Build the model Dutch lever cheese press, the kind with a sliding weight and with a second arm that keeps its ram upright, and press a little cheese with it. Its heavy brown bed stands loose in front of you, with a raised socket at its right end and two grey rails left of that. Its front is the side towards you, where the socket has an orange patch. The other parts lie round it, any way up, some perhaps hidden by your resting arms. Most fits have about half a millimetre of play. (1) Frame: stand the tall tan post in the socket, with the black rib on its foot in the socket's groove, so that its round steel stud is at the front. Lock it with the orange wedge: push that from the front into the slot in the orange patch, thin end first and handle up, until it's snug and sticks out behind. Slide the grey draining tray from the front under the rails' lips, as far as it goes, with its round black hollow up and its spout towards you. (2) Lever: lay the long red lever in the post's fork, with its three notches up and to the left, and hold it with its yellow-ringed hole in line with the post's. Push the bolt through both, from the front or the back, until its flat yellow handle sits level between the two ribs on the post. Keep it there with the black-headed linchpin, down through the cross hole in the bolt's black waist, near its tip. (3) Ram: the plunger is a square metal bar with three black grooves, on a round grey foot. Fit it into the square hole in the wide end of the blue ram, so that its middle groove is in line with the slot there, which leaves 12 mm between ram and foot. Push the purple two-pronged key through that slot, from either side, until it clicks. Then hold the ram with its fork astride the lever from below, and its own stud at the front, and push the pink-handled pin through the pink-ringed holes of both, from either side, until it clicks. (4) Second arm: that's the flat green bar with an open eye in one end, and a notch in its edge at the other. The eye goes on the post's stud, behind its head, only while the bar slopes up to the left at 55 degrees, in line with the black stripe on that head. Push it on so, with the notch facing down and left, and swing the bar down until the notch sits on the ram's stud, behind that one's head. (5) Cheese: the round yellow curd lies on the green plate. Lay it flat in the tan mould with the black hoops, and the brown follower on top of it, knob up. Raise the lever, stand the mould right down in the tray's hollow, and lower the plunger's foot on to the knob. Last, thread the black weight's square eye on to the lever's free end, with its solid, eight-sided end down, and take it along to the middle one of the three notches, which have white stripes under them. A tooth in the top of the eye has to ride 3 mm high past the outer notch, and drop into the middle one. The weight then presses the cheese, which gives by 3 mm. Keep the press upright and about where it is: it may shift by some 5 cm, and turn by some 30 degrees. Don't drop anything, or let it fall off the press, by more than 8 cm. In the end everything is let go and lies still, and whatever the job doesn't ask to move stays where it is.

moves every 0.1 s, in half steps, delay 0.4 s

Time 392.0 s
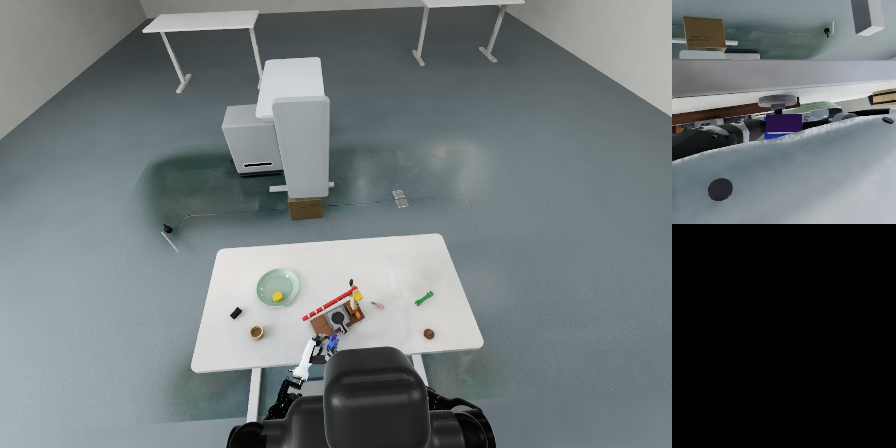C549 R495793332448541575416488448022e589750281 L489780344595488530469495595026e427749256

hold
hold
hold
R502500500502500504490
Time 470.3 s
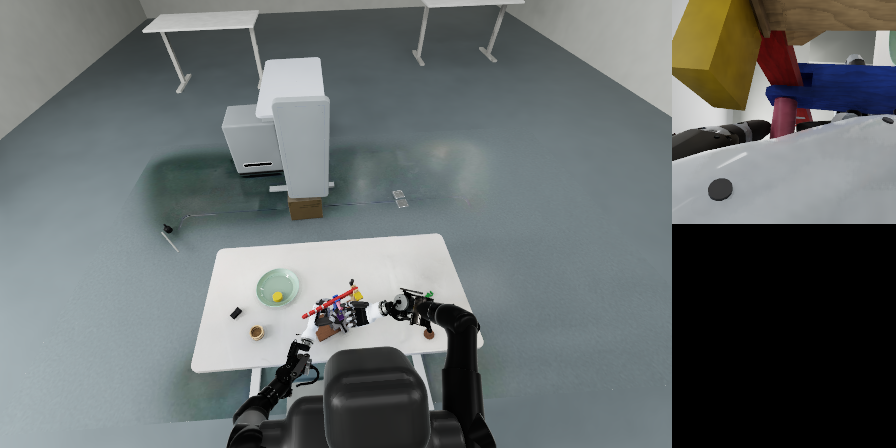C549 R497754368406478527480598509017e577687329 L493765376589472537464507593026e430747281

R500500500500500500516
R500500500500500500509
hold
hold
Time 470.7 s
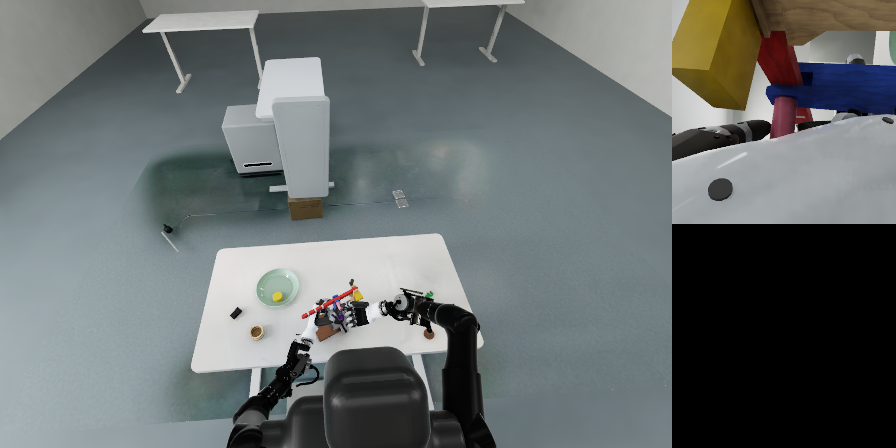C549 R497754368406478527480598509021e577687329 L492765376589472537464507593026e430747281

hold
hold
R504500498
R508502499
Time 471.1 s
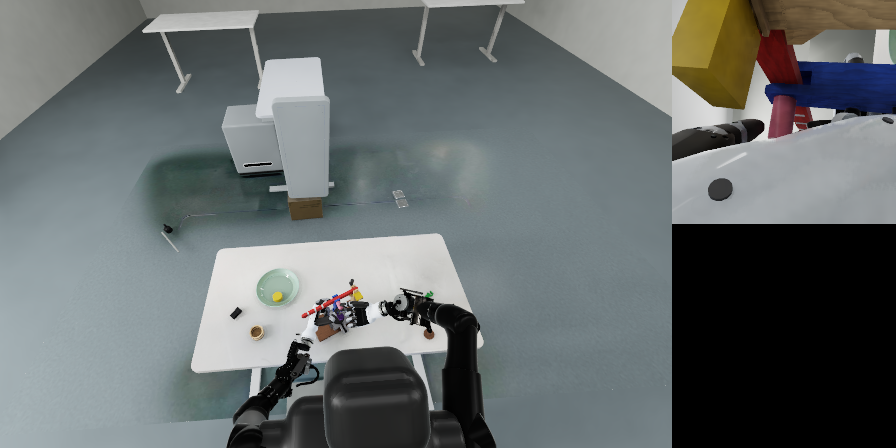C549 R497754368406478527480598509031e577687329 L492765376589472537464507593026e430747281

R516502497
R523504494
R520504496
R518504497
R518504495
R520504496
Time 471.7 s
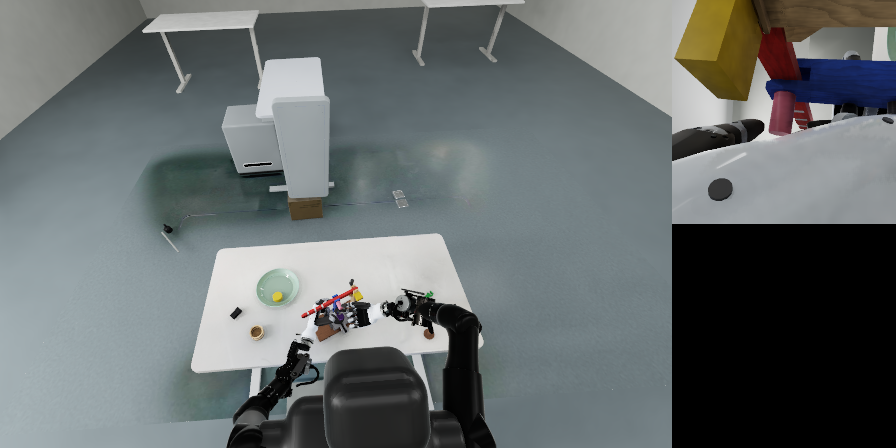C549 R499754367406478527480598509031e578686328 L492765376589472537464507593026e430747281

R514502497
R506502500 L500504500
L500508500
L502504500502500498514
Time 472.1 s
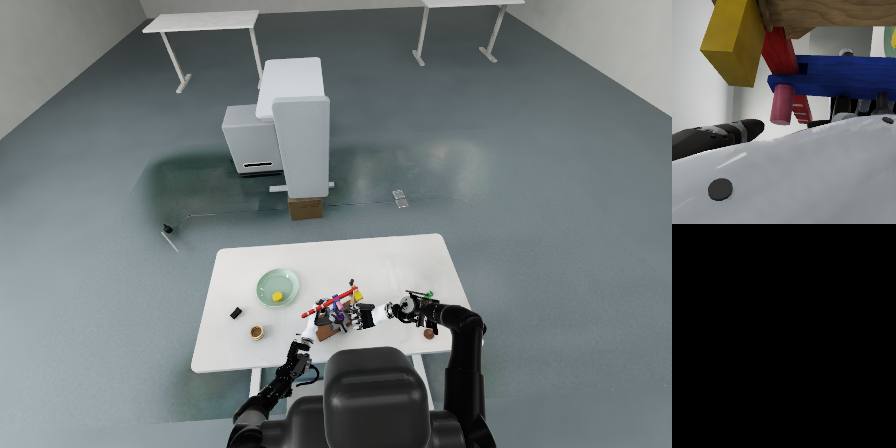C549 R503755366406478527480598509031e581686328 L492765376589472537464507593026e430747281

hold
L500498500500500500496
L500498500500500500492
hold
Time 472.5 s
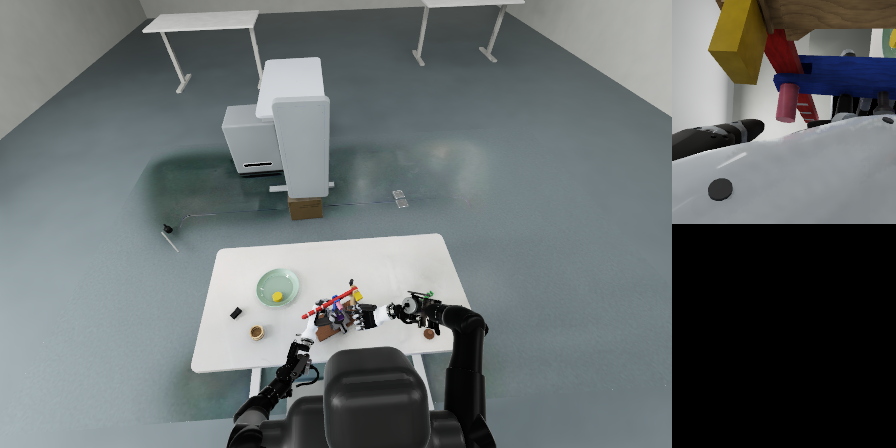C549 R504755366406478527480598509031e581686328 L492766376589472537463507593026e431747281

hold
hold
hold
L500500500500500500509
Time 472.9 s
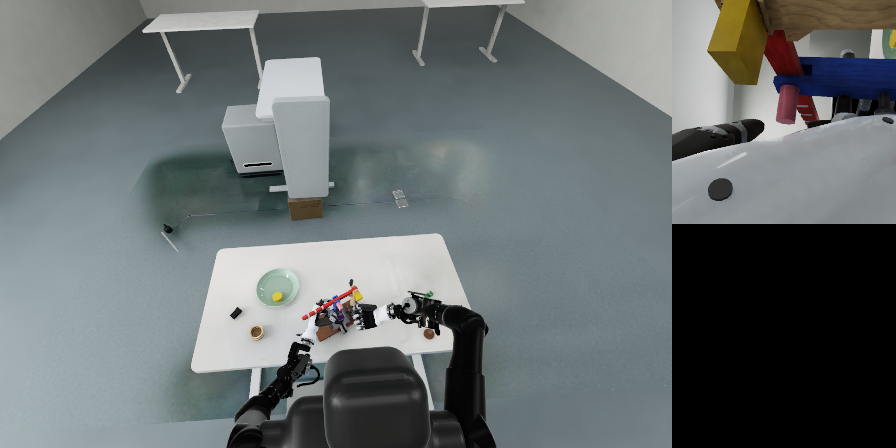C549 R504755366406478527480598509031e581686328 L493765376588471537463506593027e431747281

L500500500500500500509
hold
hold
hold
L500500500500500500516
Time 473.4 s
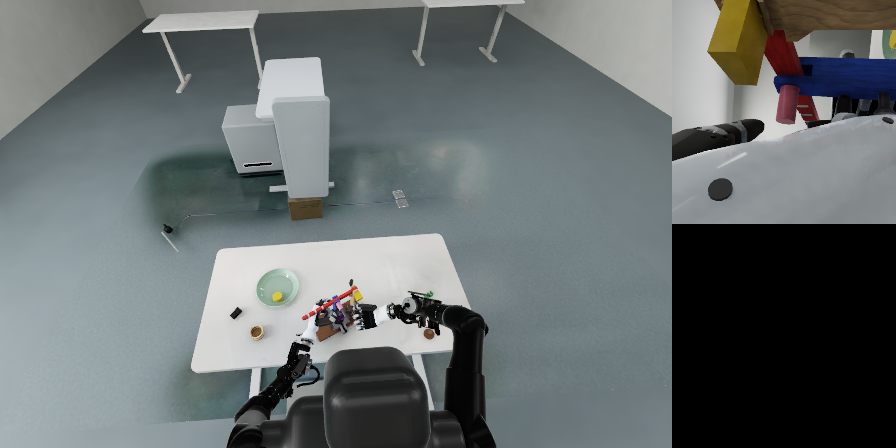C549 R504755366406478527480598509031e581686328 L492765376588471537463506593027e431747281

L500500500500500500516
L500500500500500500509
hold
hold
hold
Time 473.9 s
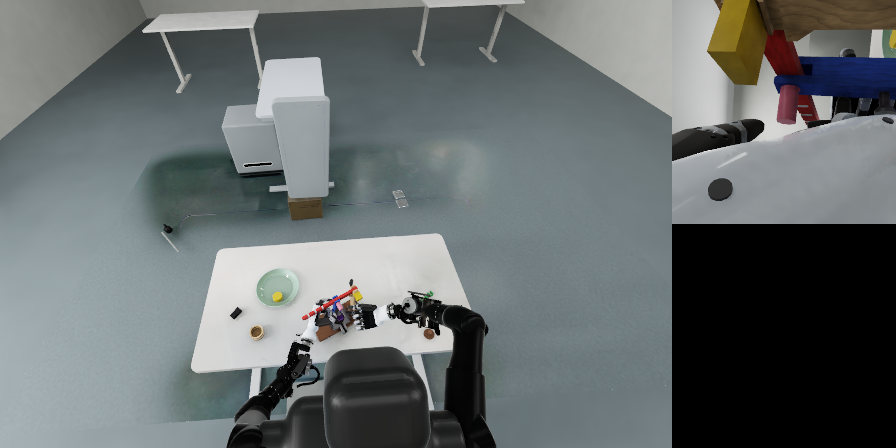C549 R504755366406478527480598509032e581686328 L492765376588471537463506593037e431747281

hold
L498500500
L496502498
L492502497
L488504495
L486504495
L488504495
L490502497
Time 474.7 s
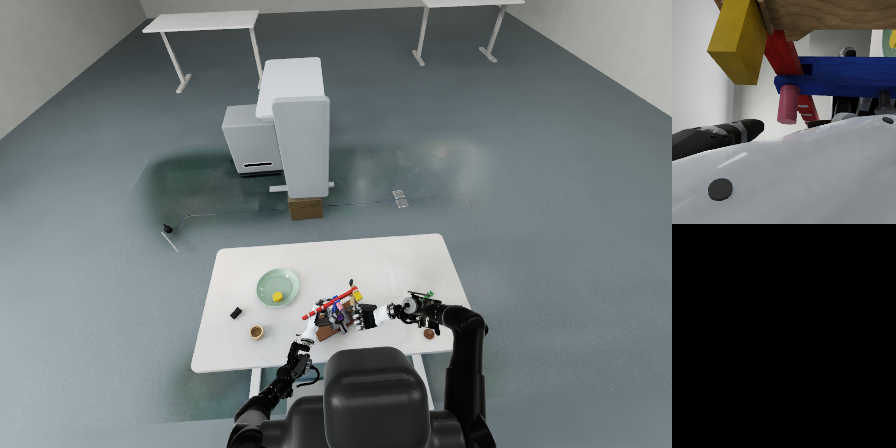C549 R504755366406478527480598509032e581686328 L492766376588471537463506593040e431747281

L490502497
L492502497
L492502497
L492502497
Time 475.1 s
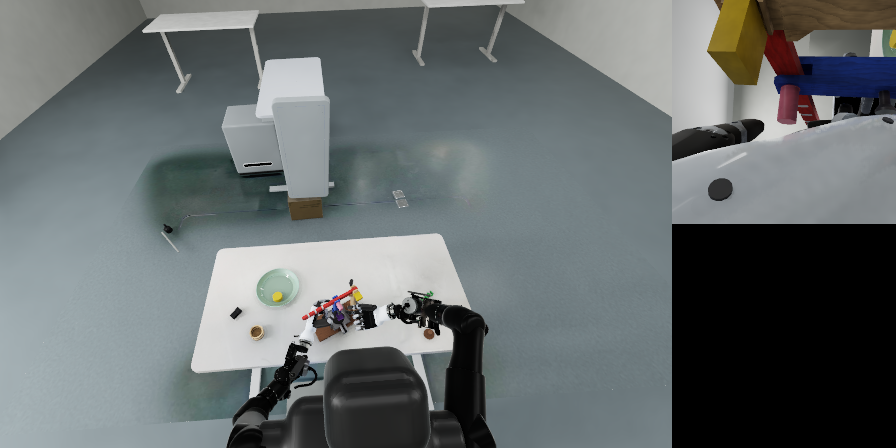C549 R504755366406478527480598509032e581686328 L490766375589472537463506593040e430747280

L490502497
L490502497
L490502497
L490502497
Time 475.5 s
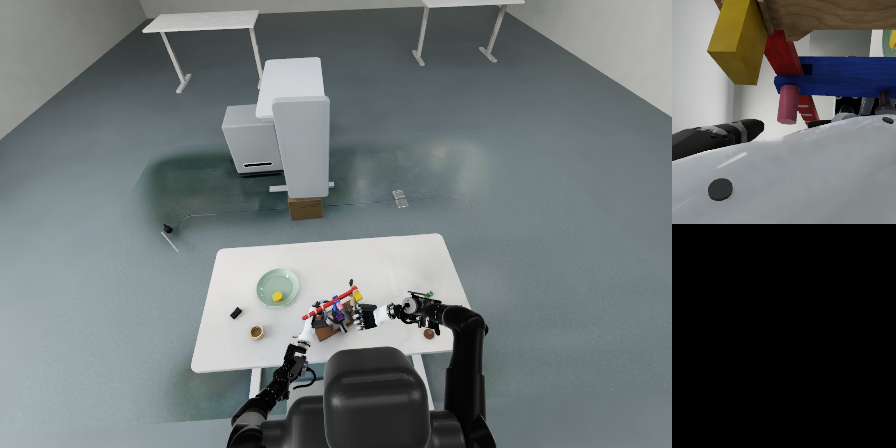C549 R504755366406478527480598509032e581686328 L489767374589472537463506593040e429747279

L490502497
L490502495
L492502497
L496500500
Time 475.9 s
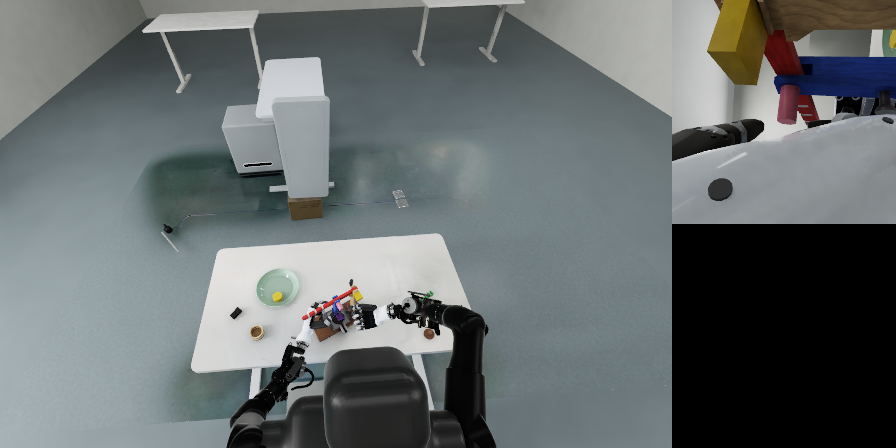C549 R504755366406478527480598509032e581686328 L487767374589472537463506593040e428747279

hold
hold
hold
R524506502508492495500
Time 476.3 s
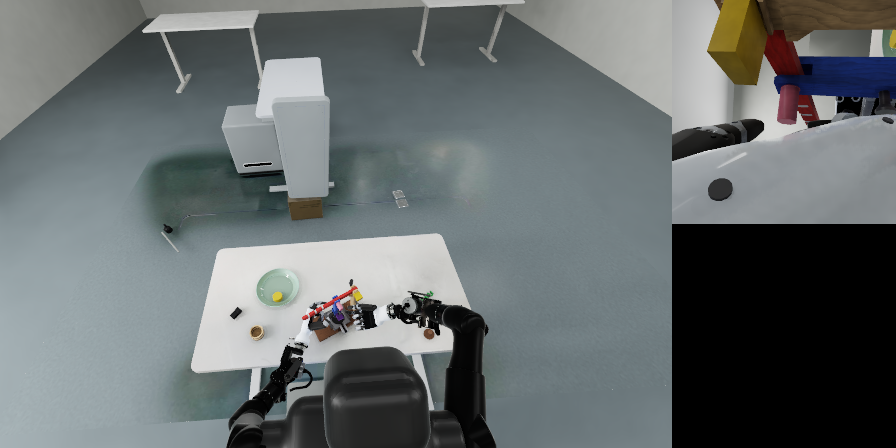C549 R504755366406478527480598509032e582686328 L486768373589471537464506593040e428747278

R550514504517484489500
R559518512521482484500
R555516516523480482500
R549514518523478482500
R547514518523478482500
R543514515523478484500
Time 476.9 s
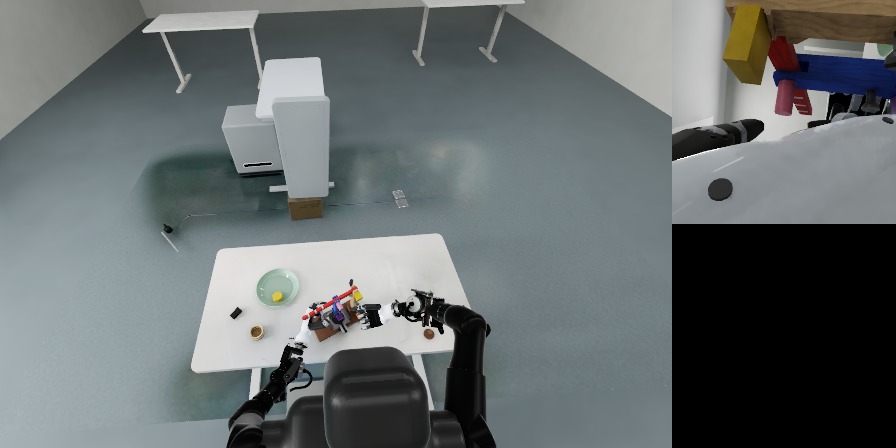C549 R510758366403482517484598515032e582686327 L486768373588471537463506593040e427747278

R543514517523478484500
R543516517523480482500
R541516517523480482500
R539514515523478484500
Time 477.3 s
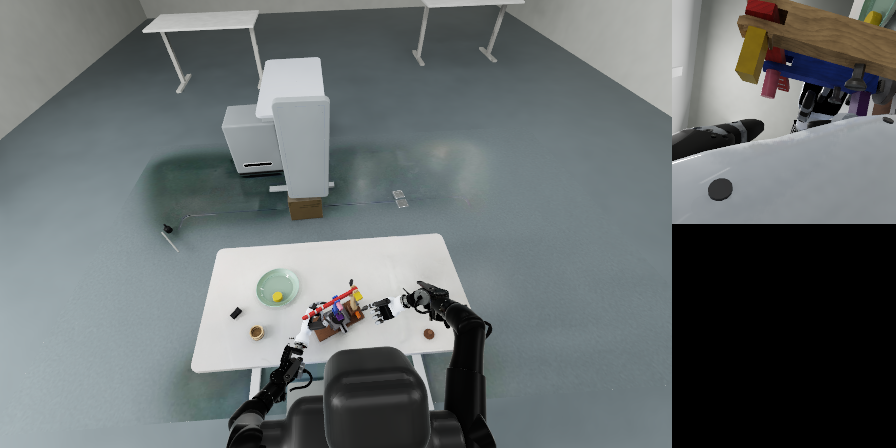C549 R520761369400492501492596528032e582686327 L486768373588471537463506593041e427747278

R539514517523478484500
R541516517523478482500
R539516517523478482500
R539514515523478484500
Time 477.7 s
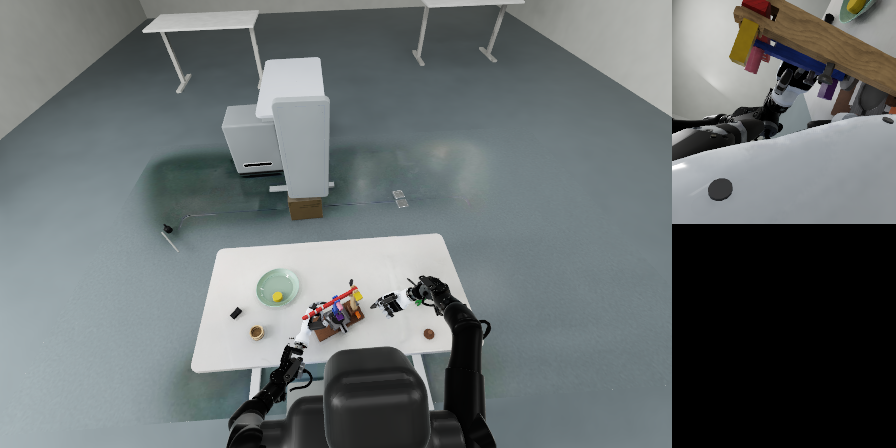C549 R531764373402508482499589546032e581688328 L486768373588471537463506593041e427747278

R539514515523478484500e506508498
R539516517523478484500
R541514519525480484500
R541516517523480482500
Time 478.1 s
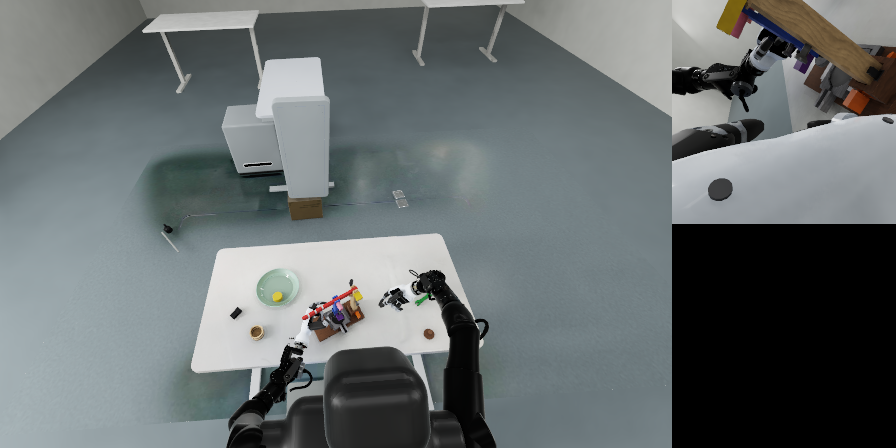C549 R540768376408525469501579561032e580690328 L486768373588471537463506593041e427747278

R537512517523478484500
R537512519525478484500
R537516515523478482500
R537514515523478482500
